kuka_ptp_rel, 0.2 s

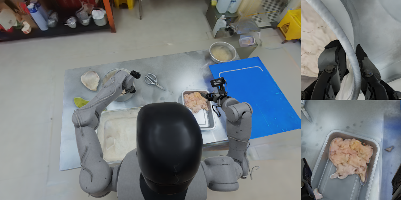R joints -78 -51 112 -126 -37 -4 78, 455 -344 250, 79 22 -57, 27 -96 0, 121. L joints 5 -66 -6 -61 13 1 -73, 562 155 81, 17 -6 -98, -57 -82 -5, 7. Camera 11 32 1120, 42 -1 -91, -4 -100 -1

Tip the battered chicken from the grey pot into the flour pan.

L: PTP_REL {A1 -2.22, A2 0.93, A3 -0.71, A4 -1.80, A5 -0.98, A6 0.63, A7 -2.72}
L: GRIP(0.0)
